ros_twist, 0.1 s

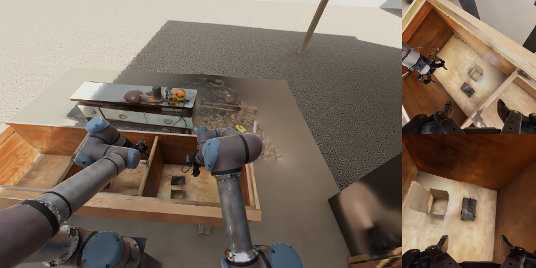R 537 52 270, 14 32 -94, 97 14 20, 87. L 409 310 542, 10 -35 -93, -65 69 -33, 78. Camera -75 -1 1329, 66 1 -75, 5 -100 3

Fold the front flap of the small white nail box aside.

right_twist: {linear: {x: 0.000, y: 0.000, z: 0.000}, angular: {x: 0.00, y: 0.00, z: 0.00}}
right_gripper: {position: 0.088}
left_twist: {linear: {x: 0.000, y: 0.000, z: 0.000}, angular: {x: 0.00, y: 0.00, z: 0.00}}
left_gripper: {position: 0.077}
